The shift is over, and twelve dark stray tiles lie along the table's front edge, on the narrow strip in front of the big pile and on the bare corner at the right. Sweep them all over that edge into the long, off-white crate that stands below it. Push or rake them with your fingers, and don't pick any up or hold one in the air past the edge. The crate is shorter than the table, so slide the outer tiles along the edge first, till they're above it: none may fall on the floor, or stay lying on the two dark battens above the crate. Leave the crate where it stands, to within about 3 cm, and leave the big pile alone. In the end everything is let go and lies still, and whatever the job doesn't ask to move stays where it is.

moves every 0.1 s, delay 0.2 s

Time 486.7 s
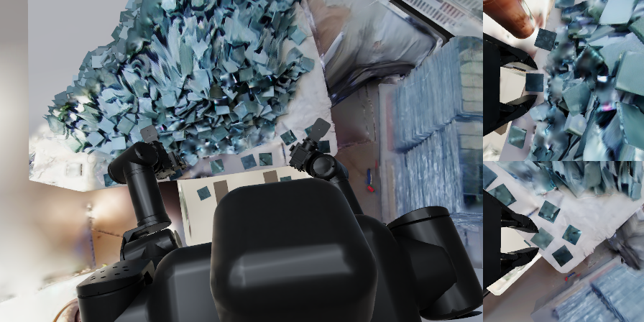C576 R561789333516596524584499446036e581698247 L441791319499600503589499545061e454695251

R508499514 L501505498500502500500
R515498527 L503510496500504500500
R518501533 L503508496499504501495
R516507529e516494532 L504505497499503501495
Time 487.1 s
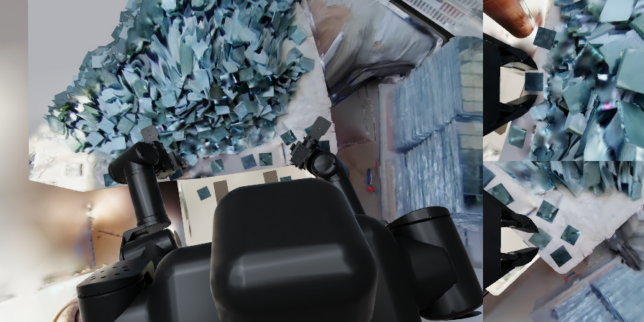C576 R563789338516596524584499446036e581697251 L442793319499600504590499543061e454695251

R510510515e517495522 L505501501500509500490e482498499
R505509505 L506499502500516500493e473496500
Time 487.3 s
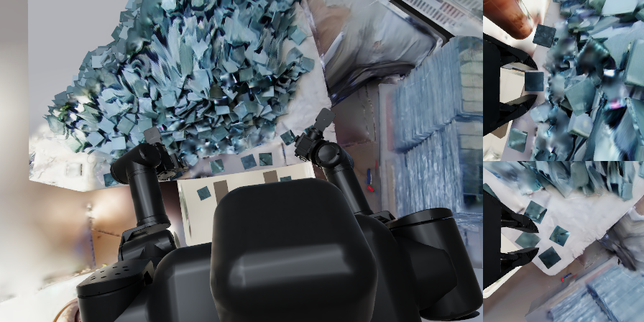C576 R566790344515596524584500446036e584697257 L443794318499600503591500541058e452694251

R495507494 L501500499499519504494
R495503492 L509500501499519503500
